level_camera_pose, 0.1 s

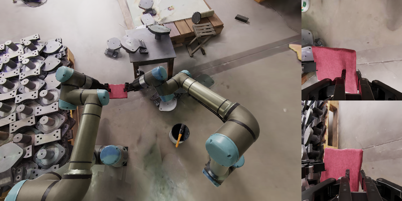R -176 804 437, -71 70 6, 70 70 18, 23. L -301 785 425, 34 92 22, -94 35 -1, 23. Camera 1107, -1 91 41, 100 2 0
R456701359429570506570570518023 L425696356534592522406535499023

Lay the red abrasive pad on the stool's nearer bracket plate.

R456698361427568506568571518023 L426694359533592520406534499023
